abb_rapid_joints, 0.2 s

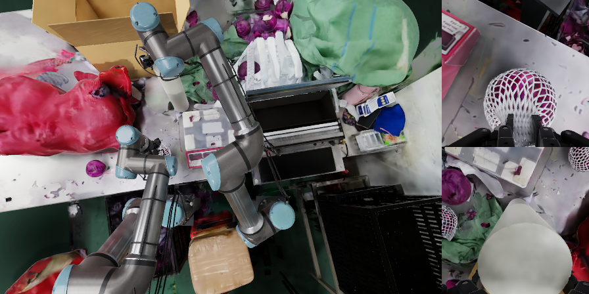R joints 121 -46 19 -76 -90 -1, 619 278 421, 20 12 -97, -53 85 0, 88. L joints 88 -114 135 -110 -90 -37, 295 371 157, 0 1 -100, -57 82 1, 26. Camera 91 30 1216, 21 0 -98, 1 -100 0
T_ROB_R: MoveAbsJ [121.1,-46.0,18.8,-76.1,-89.9,-0.8], vmax, fine, tool0;
T_ROB_R: g_MoveTo 87.5;
T_ROB_L: MoveAbsJ [87.9,-114.4,135.1,-110.5,-89.9,-37.0], vmax, fine, tool0;
T_ROB_L: g_MoveTo 25.6;

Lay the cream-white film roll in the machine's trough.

T_ROB_R: MoveAbsJ [124.1,-47.4,20.4,-76.6,-90.5,2.0], vmax, fine, tool0;
T_ROB_R: g_MoveTo 47.6;
T_ROB_L: g_MoveTo 0.0;
